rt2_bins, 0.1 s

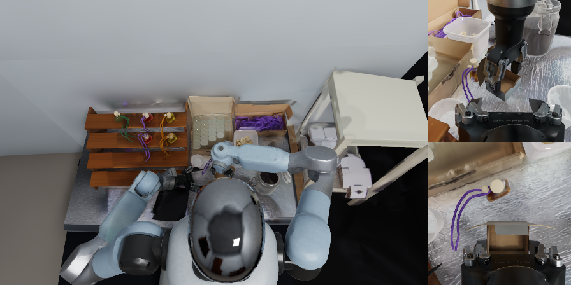R 360 -1 14, 0 0 -100, -29 -96 0, 68. L 334 77 71, 28 -74 -61, -93 -36 0, 80. Camera -33 16 1281, 41 2 -91, 3 -100 -1

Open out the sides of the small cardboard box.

0 127 128 131 128 128 141 94 128 128 128 128 128 128 59
